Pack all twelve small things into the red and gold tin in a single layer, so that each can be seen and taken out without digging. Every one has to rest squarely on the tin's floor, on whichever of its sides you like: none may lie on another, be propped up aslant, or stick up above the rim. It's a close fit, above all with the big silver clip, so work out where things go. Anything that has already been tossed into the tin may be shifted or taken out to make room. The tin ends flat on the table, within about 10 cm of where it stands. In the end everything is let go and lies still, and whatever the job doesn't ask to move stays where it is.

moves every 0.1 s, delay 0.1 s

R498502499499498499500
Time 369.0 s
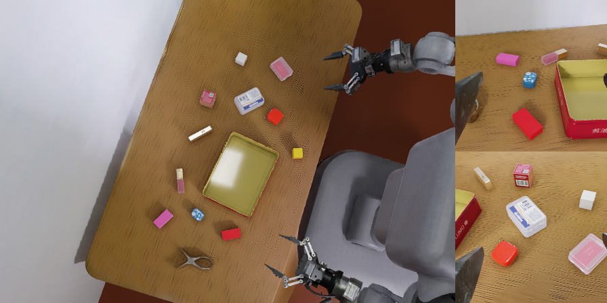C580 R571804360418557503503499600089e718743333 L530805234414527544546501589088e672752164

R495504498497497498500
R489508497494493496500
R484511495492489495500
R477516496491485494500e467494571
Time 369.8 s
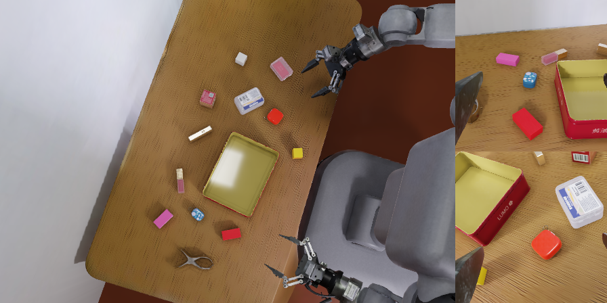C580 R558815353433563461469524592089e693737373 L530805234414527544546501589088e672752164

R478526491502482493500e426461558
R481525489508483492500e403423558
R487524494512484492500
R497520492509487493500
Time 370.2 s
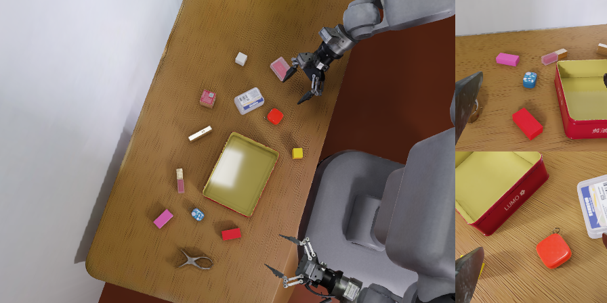C580 R548823348448571452451520585089e661718392 L530805234414527544546501589088e672752164

R499525491513487492500e413447503
R494527488519484491500e408455495
R493525484524480488500
R493524481524480488500
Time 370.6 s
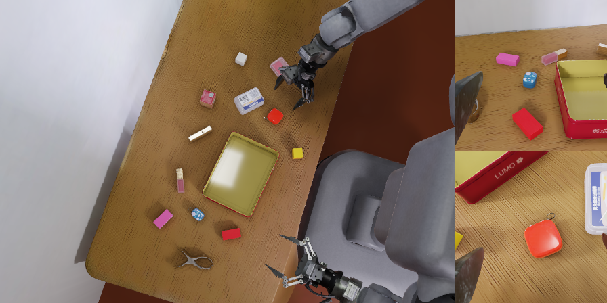C580 R546833346467588465437507577089e625698393 L530805234414527544546501589088e672752164

R493518481520481490500
R495515483517484490500
R496511491512490493500
R496506493507493496500
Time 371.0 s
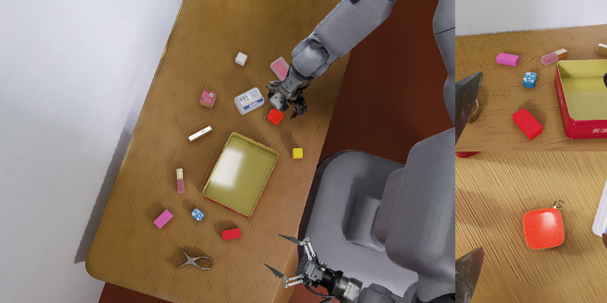C580 R543839340485597482422499562089e600692384 L530805234414527544546501589088e672752164

R500504498503497498500
R499501498
hold
hold
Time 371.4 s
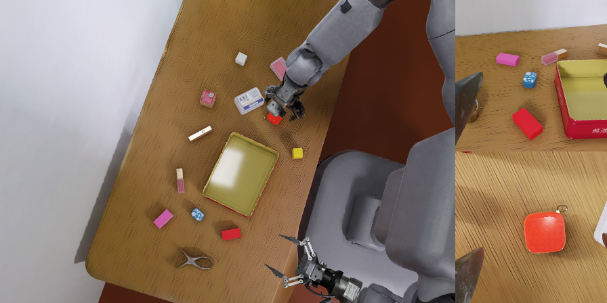C580 R543840339487598485420499560089e595692381 L530805234414527544546501589088e672752164

R500507502500501500476
R499514504500502500476
R500525505500502500482
R500532505500501500495
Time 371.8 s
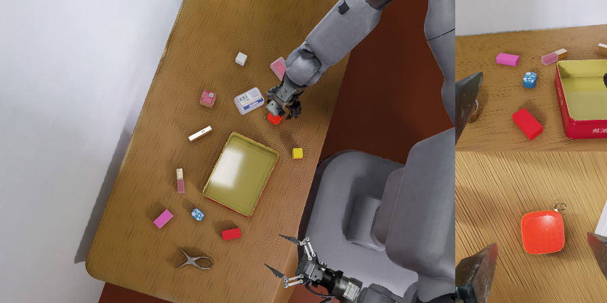C580 R542845340486598485421499562066e593695381 L530805234414527544546501589088e672752164

R502535503
R501535501
R501526500500500499493
R501517500500500499493
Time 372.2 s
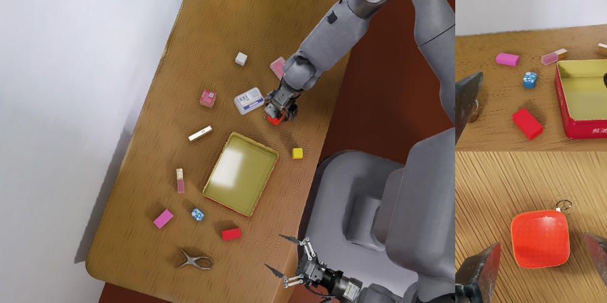C580 R543858341487598485422499562064e589703381 L530805234414527544546501589088e672752164

R499508500500500500474
R500503499500500500478
R499500499500500500485
R499500500500500500492
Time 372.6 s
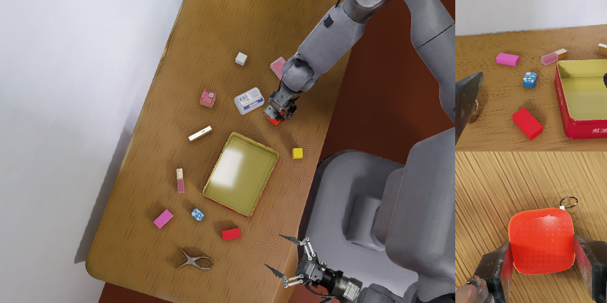C580 R543860341487598485422500562046e587705380 L530805234414527544546501589088e672752164

R500495500500500500492
R500491500500500500492
R496478495
R493467490
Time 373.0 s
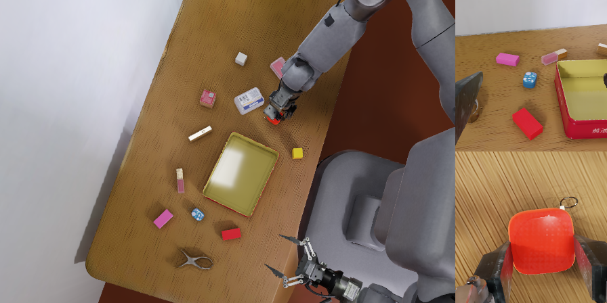C580 R543856341488598485422500562046e587703380 L530805234414527544546501589088e672752164

R481464477500497501490
R473467467500496501490
R464474453500495501490
R459481447500494501490
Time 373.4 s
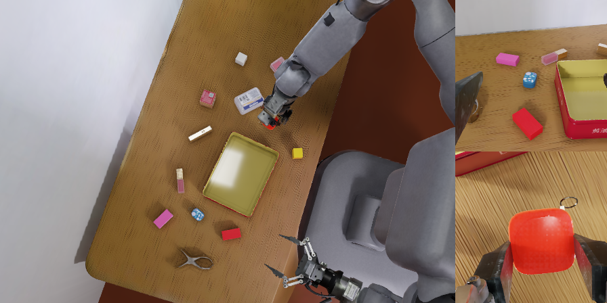C580 R534844329488598485420500560046e583697374 L530805234414527544546501589088e672752164

R456488444500493501490
R457493445500493501490
R457497444500494500490e461505453
R457500444500494500490e463508451
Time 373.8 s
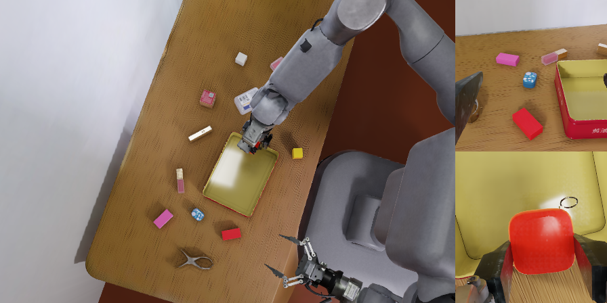C580 R518841307490598483415500553046e570698360 L530805234414527544546501589088e672752164

R456502446500494501490
R457503446500495501490
R462503452500495501490
R467503458500496501490
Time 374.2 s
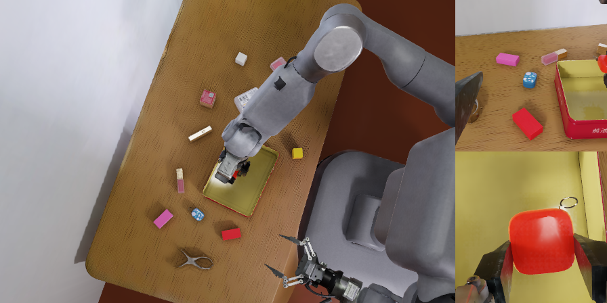C580 R501841286491598483411499545046e558703343 L530805234414527544546501589088e672752164

R477504474500497500490
R485503482
R492502493e498509498
R498501498e500506503
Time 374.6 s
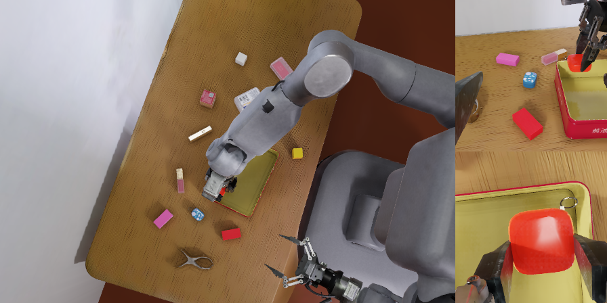C580 R495842278491598483410499543046e555707334 L530805234414527544546501589088e672752164

hold
hold
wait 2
R500504501
R501509500
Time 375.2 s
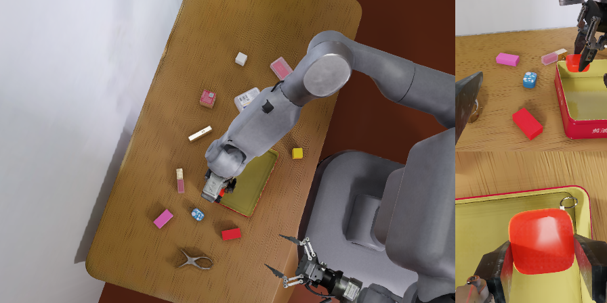C580 R495843278491598482410500543046e554709335 L530805234414527544546501589088e672752164

R500516500
R500521500
R500522500
R501519500e500520502
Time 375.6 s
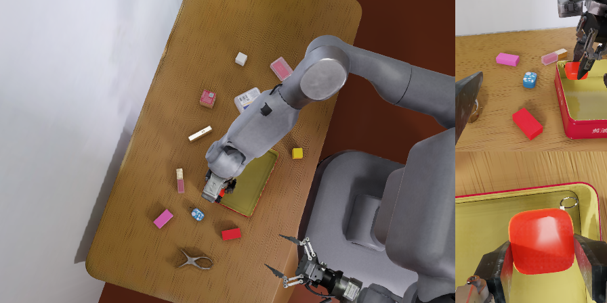C580 R495850278491598482410500543046e554714334 L530805234414527544546501589088e672752164

R500516500e501518503
R500514498
R499512500
R499510499
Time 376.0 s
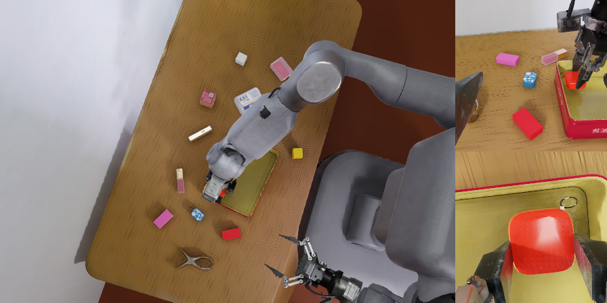C580 R495855278491598482410500543046e554720334 L530805234414527544546501589088e672752164

R500509500
R500508500
R496506499
R492504497
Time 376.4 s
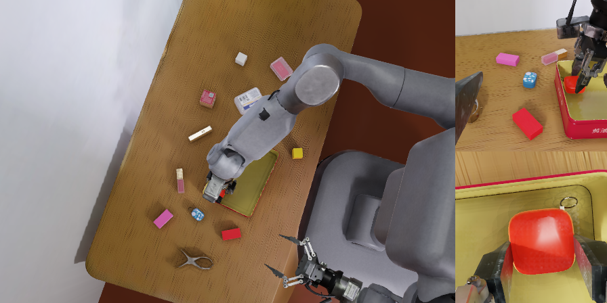C580 R495858278491598482410500543046e554722333 L530805234414527544546501589088e672752164

R494501497
R498500497
hold
hold
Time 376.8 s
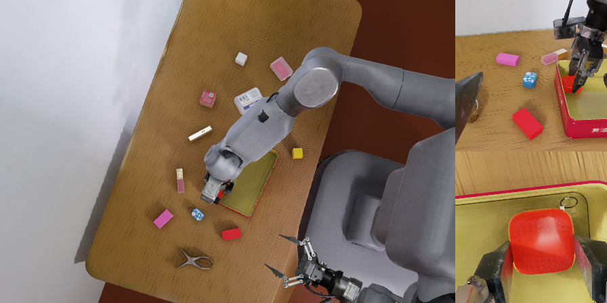C580 R493859278491598482410500543046e554724333 L530805234414527544546501589088e672753164

hold
R499500499500500500514 L498502501500502498500
R500500499500500500505 L496504502500503496500
L489507503499507492500
L484510506499510488500e463517468
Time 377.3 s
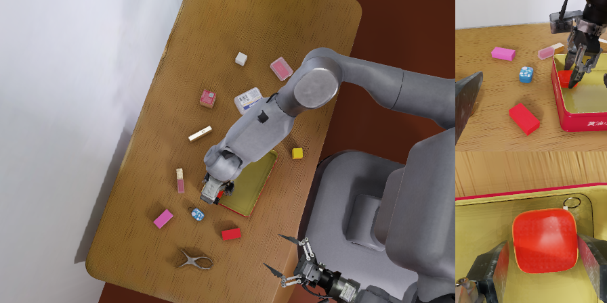C580 R493859277491598482410500543051e554724333 L529809235420534549551496586088e665756159

R500496500 L477512506498514486500e445525461
R500491500 L475516509497518483500
R499483501 L471518505495518484500
R499478502 L469518504493517486500
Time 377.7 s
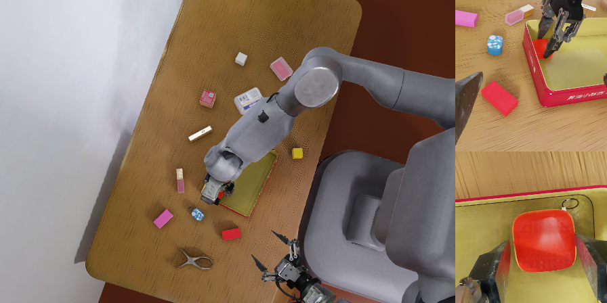C580 R494856277491598482410500543050e554721333 L522816240445553564567484572088e641763145

R499473501 L472521504490517487500
R499470500 L474522505488516489500e401489471
R499474504500498501500 L478523505484516491500e394468473
R500481507501497501500 L481526502479517493500
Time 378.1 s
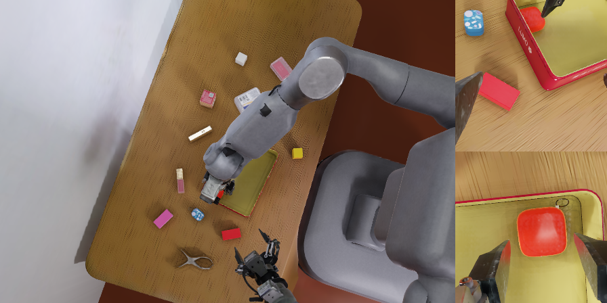C580 R493846277491598482409499542050e555714336 L513826243471572563580482557088e603762135

R503487523502493502500 L484525502475517495500
R506489536503488503500 L483527496470518496500e365402521
R504494530503493502500 L487521491475513497500e397418522
R508496540504488502500 L482528478464516497500e375388552
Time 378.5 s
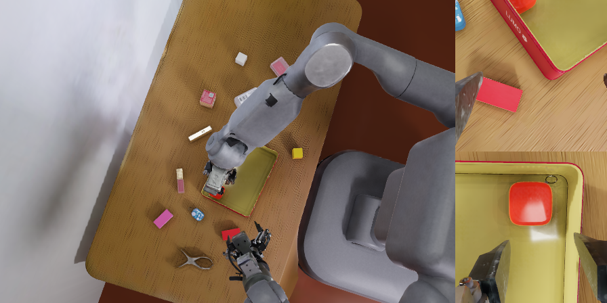C580 R495842287490598485405495532050e557707342 L512831252486582555588485544088e569748136

R512497557506478504500e515485529 L475533467454520498500e357360594
R514497580509476504500e521484539 L469534458448522498500e359349624
R516497578507476504500 L458534439442524501500e369339651
R516497576507475503500 L441528417442520506500e397345644
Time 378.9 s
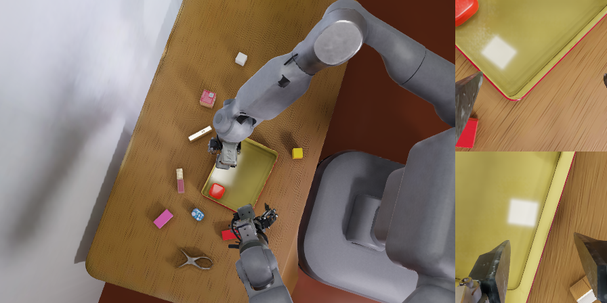C580 R499841312488599490401487495050e563701352 L524839268507589545594479527088e543732154

R517498580509475502500 L424518403446515512500e428358630
R516499581509475502500e522488527 L417504405458507515500e461382600
R516499580509475502500e523492528 L428492429474502513500e486418564
R516500579508476502500 L462491468490500507500
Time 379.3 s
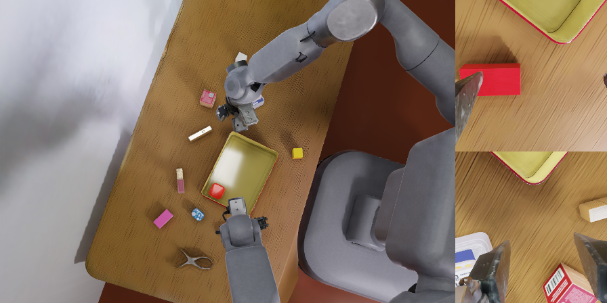C580 R506841344486599497412487455050e571696361 L505844246500600501598500519088e523704184

R516501577508476501500 L498500492
R516502579509476501500 Le500487516
R515501580510476501500 Le500483521
R515501570508480500500 L499500498
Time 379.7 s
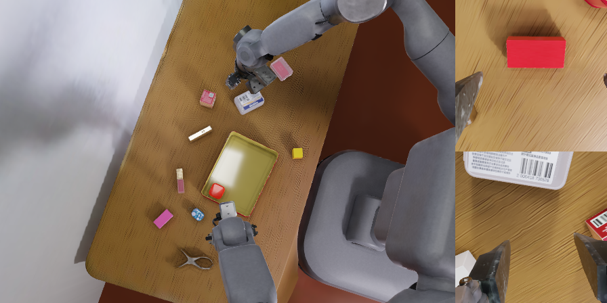C580 R511842374484599504436493423050e577695368 L505844244500600500598500519088e522696191

R513501561507483499500 L500500497
R508502542505489499500 Le501487518
R506503528503494499500e506506508 Le501484524
R504502512501497500500e505504506 L499500497
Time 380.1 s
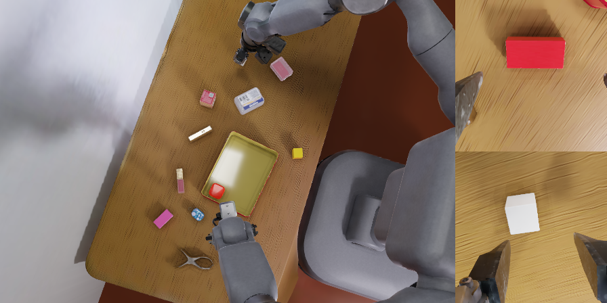C580 R515843392484598508452500412050e580695371 L505844245500600500598500519088e522692196

R502501504 L500500497
hold
hold
hold
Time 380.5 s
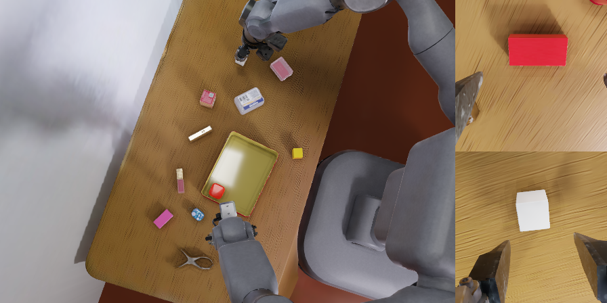C580 R515843392483598508453499412050e580696372 L505844244500600499598500519088e522691200

L500506499500500500490
L499512499500499500490
L498521498500499500492e495511516
L497527498e494515519
L498529496
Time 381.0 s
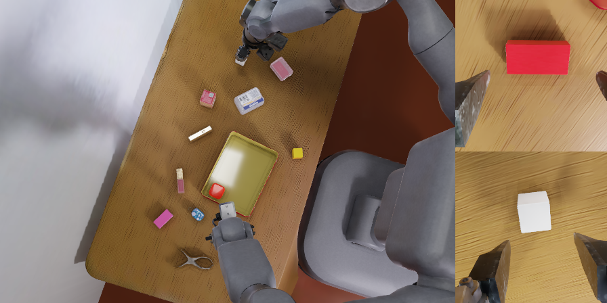C580 R515843393483598508452499412050e580696372 L505851244500600500598500520079e521695203

L499529497
L499522499500500500493
L499515499500500500493
L498507500500500501474
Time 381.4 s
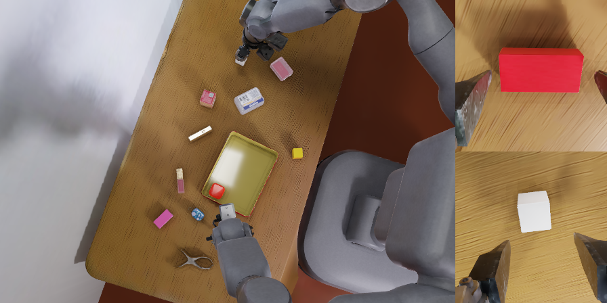C580 R515843393483598508452499412050e580696372 L505860243500600500598500520073e519701206

L499504500500500500478
L499501500500500500485
L500500500500500500492
L500496500500501500492
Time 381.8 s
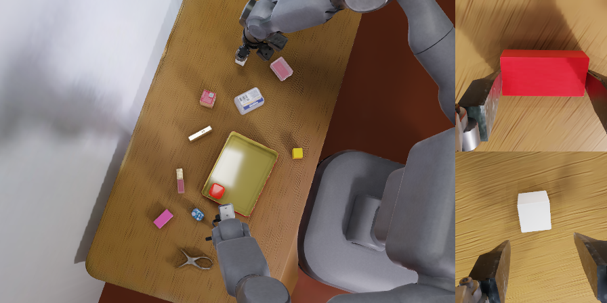C580 R515843393483598508452499412050e580696372 L504860243500600499598500520059e519702206

L500492500500501500492
L500479501
L500470500
L502468510500508500490
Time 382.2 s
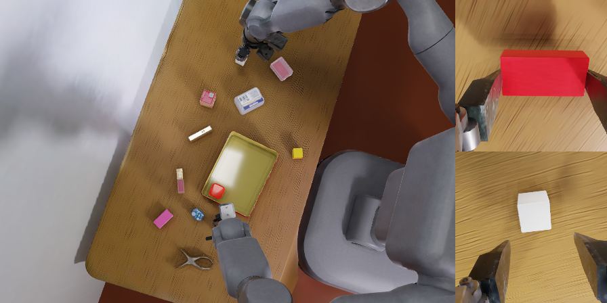C580 R515843393483598508452499412050e580696372 L504853244500600499598500519059e520697207

L504471519500514500490
L508479533500524500490
L509485543500531500490
L510492545501531500490
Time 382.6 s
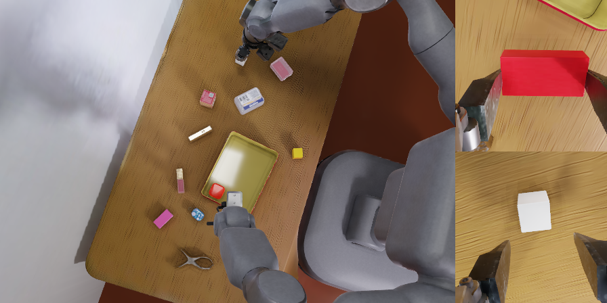C580 R515843393483598508452499412050e580696372 L508845255501600499599499487059e523690212

L506496541501528501490e500505519
L504499528500519501490e496512504
L504502521501511500490
L501502509500504500490
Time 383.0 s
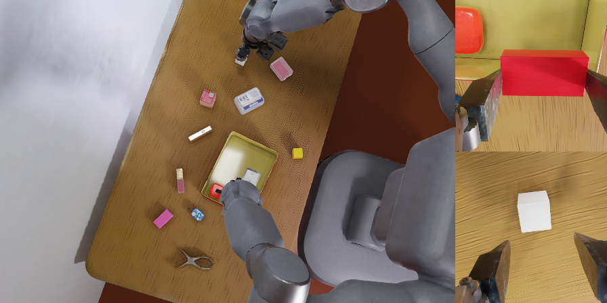C580 R515843393483598508452499412050e580696372 L511844267499600499591500458059e523691220

L500501504e498504498
Le498504495
hold
hold
